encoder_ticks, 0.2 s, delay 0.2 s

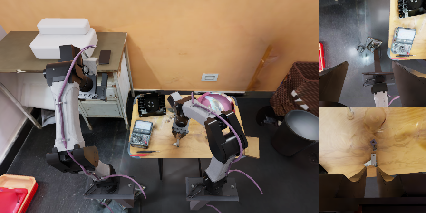R joints 27 96 62 -52 -1 41, 230 -83 46, 5 4 -100, -24 -97 -5, 19. L joints 10 85 111 -88 6 11, 273 269 312, 48 -1 -88, -3 -100 -1, 87. Camera -178 -24 905, 57 4 -82, 2 -100 -3
2356,3144,2749,1456,2040,2517,19,2163,3016,3312,1049,2113,2170,87

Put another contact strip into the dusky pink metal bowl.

2347,3215,2752,1482,2045,2505,19,2163,3016,3312,1049,2113,2170,87
